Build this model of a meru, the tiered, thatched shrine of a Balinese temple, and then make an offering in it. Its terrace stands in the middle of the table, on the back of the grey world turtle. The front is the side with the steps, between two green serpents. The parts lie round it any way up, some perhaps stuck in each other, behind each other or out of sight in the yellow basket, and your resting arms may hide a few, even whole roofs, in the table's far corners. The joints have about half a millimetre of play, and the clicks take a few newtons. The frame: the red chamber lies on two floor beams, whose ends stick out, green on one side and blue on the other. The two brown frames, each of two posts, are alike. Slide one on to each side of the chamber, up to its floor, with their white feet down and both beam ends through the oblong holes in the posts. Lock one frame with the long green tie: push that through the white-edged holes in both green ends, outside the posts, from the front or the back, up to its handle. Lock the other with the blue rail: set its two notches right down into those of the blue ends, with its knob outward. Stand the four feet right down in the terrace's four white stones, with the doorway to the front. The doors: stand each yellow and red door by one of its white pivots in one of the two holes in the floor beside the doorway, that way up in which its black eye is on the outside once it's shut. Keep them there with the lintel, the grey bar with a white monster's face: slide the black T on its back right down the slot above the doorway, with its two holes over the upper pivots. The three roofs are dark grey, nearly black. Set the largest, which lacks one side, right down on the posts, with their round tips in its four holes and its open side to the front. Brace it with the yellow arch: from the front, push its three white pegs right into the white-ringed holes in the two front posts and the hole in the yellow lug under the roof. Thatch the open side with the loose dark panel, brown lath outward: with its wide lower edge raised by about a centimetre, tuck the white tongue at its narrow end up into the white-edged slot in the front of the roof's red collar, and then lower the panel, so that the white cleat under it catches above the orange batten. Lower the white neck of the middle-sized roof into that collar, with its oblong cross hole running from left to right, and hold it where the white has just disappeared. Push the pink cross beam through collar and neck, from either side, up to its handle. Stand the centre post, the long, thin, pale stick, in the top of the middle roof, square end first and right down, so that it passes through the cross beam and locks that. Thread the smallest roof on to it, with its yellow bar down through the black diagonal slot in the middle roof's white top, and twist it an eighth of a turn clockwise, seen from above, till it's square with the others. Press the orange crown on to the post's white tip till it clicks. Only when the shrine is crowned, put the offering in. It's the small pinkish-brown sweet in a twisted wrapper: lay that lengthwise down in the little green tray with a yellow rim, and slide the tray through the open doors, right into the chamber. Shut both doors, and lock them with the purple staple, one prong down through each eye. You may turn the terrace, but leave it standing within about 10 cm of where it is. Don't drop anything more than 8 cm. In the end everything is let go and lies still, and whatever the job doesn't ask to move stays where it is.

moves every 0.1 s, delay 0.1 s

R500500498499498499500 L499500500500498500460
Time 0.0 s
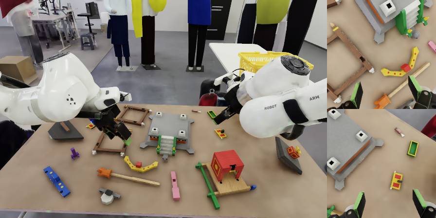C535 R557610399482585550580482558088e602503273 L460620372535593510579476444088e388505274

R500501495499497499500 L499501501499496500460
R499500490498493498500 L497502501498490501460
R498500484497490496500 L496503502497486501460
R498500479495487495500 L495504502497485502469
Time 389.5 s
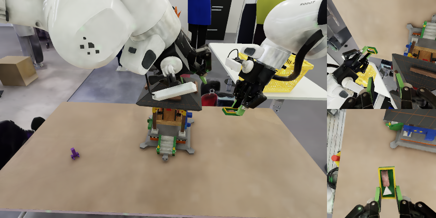C535 R561589381467593485476507597030e613504276 L519553359552575541415549519046e383506274

R499484477502484503490 L514510496514508506500
R499483475502483503490 L516510496514508506500
R499482475501483502490 L518509496514509505500
R500483475501483502490 L518509497514510505500
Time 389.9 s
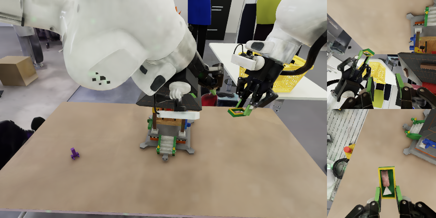C535 R561582371469593480454503588030e617504271 L526557356552570548416535540046e388505273

R499485479501485502490 L519508497514510506500
R500486481501487502490 L520507497514510506500
R500490486500491501490 L522506497514510505500
R499493490500494501490e501501495 L522507498514510505500
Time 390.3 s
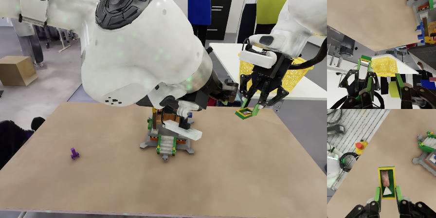C535 R561577363472593476438501579030e621505267 L534560354555564554421517559046e394504275

R500497496500497501490 L523508497513510505500
R500498498 L521506497511509505500
L516504499507506503500
R499499498 L512503500506505502500
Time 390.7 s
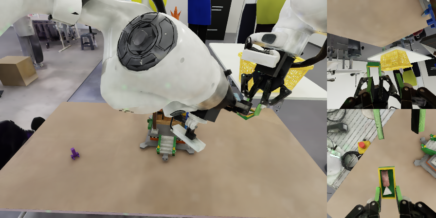C535 R561576362472593476436501577030e621505266 L542563352558560556430502571046e400504277

L511503499505505502500
L510504500504504502500
L509502501504503502500
L508502501504503501500
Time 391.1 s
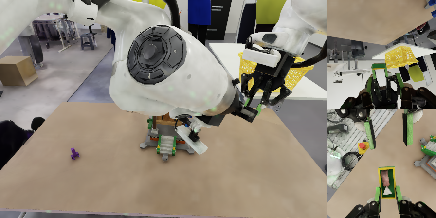C535 R561576362472593475436501577030e621506266 L546565351559558556435494575046e403504279

L505501500
L505502501501501501500
L506501501503502501500
L507502500503502501500
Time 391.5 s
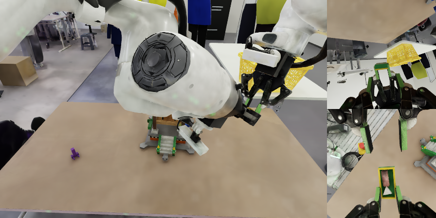C535 R561576362471593475436501577030e621506266 L548565350561557556437491577046e404504280

L504501501
L501499502
L500499502
L500500502
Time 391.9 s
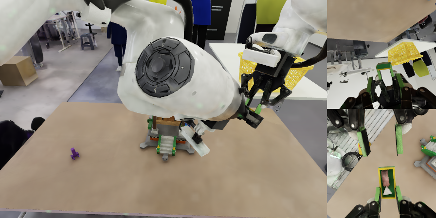C535 R561576362471593475436501577030e621506266 L549566350561556556438489578046e405504280

hold
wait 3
L503502503499500501500
L506505505
L509508508
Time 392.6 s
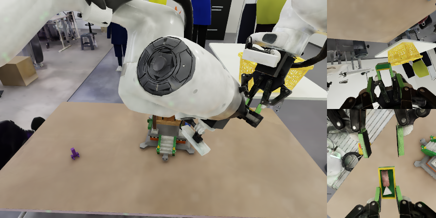C535 R561576362471593475436501577030e621506266 L550567351560557556438490578046e407505282

L510508508500500502500
L509506508
L506504505
L504503504
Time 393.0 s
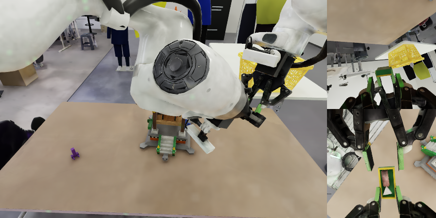C535 R561576362471593475436501577030e621506266 L553570354559558555438489578046e410505286

L504503504
L505504504
L504504504
L503502503
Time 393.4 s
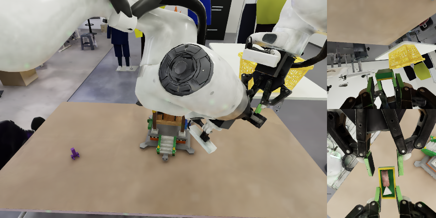C535 R561576362471593475436501577030e621506266 L555571356559558555438489578046e412506288

L503501503
L502502501
hold
L499500500500500500460
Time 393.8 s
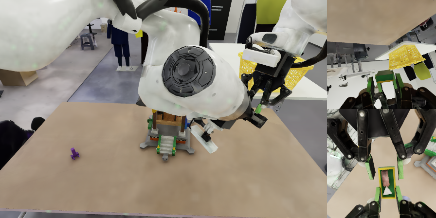C535 R561576362471593475436501577030e621506266 L555572356560558555438489578046e413506289

L499499500500500500460
L499499500500500500460
L499500500500500500467
L500500500500500500470
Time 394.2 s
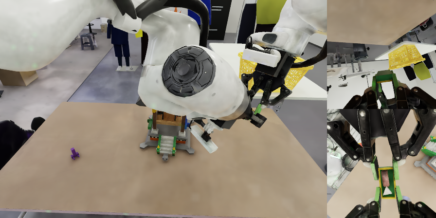C535 R561576362471593475436501577030e621506266 L555572357560558555438489578030e413506289

L500500500500500500470
L500500500500500500470
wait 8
R500500501500500500514
R500500501500500500512
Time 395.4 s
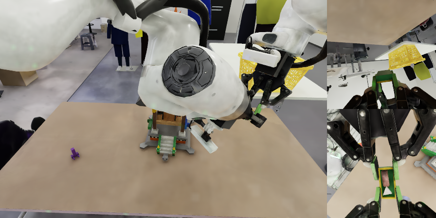C535 R561576362471593475436501577030e621506266 L555572357559558555438489578030e413506289

R500500501500500500512
R500500500500500500505
hold
hold
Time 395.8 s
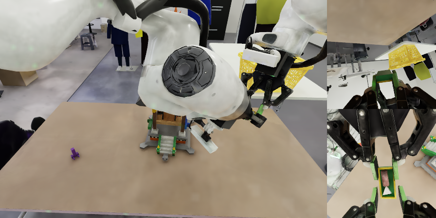C535 R561576362471593475436501577042e621506266 L555572357560558555438489578030e413506289

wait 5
R501496501
R502493502
R505485503
R507479505
R507480505
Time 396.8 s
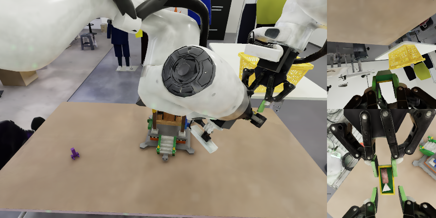C535 R562570364471593476436500577042e621505267 L555572357559558555438489578030e413506289

R506485504
R503494502
R502498501
hold
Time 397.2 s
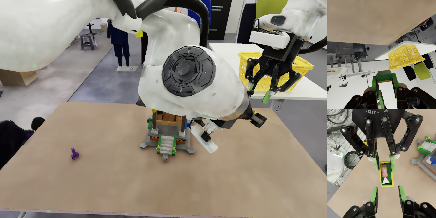C535 R563566365471593476436500577042e620505268 L555572357559558555438489578030e413506288

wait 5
L495504501499499500490
L491509502498497500490
L481517503497494499490
L475521503496492498490
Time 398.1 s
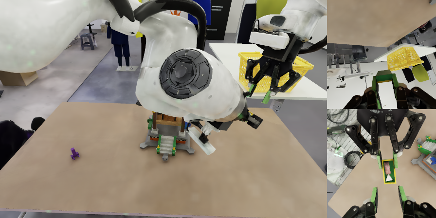C535 R563567365471593475436501577042e620505268 L552575357557560556435492575030e412506288

L479516503497494498490
L478512503498494498490
L474513505498492498490
L471516504498491499490
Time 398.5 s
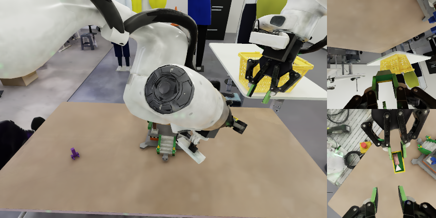C535 R563567365471593475436501577042e620505268 L541582359553561559427497568030e408505284

L470510502500491498490
L468507503501491497490
L468506502501492497490
L469507503502491497490
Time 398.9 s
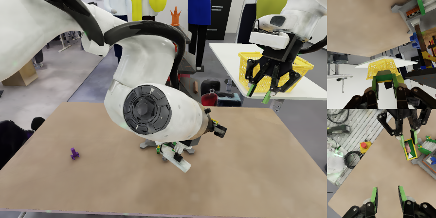C535 R563567365471593475436501577042e620505268 L528586360547559565419500558030e403504278

L468510505504489497490
L469510503504490497490
L474514506504490497490
L476518513504488498490
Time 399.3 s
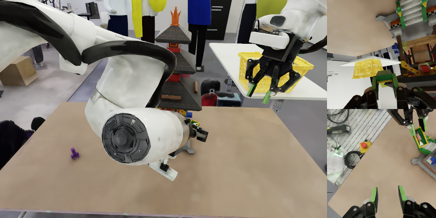C535 R563567365471593475436501577042e620505268 L516590362538555574411501545030e400504273

L480522514504488498490
L485519516504489498490
L486517521505490499490
L488518522504491499490
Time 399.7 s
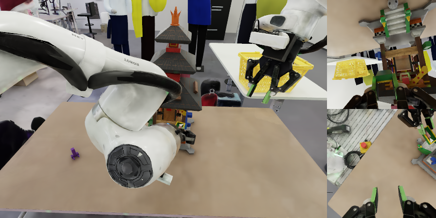C535 R563567365471593475436501577042e620505268 L507599369525549583404500529030e403504275

L496509512502495499490
L497503511503496499490
L495502512504495499490
L494507513503495500490
